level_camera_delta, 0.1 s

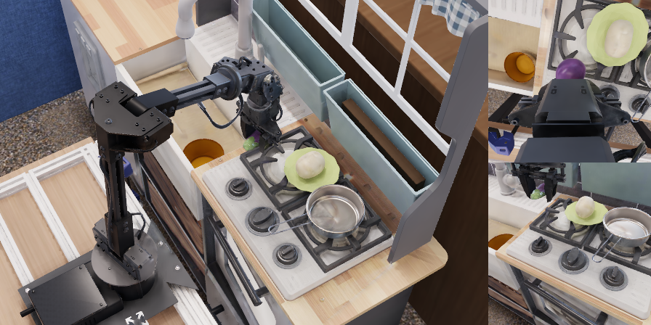R 22 999 796, 0 100 3, 69 2 -73, 33. Camera 1102, 0 80 60, 100 0 0

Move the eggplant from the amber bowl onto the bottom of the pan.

R552497453507515496493
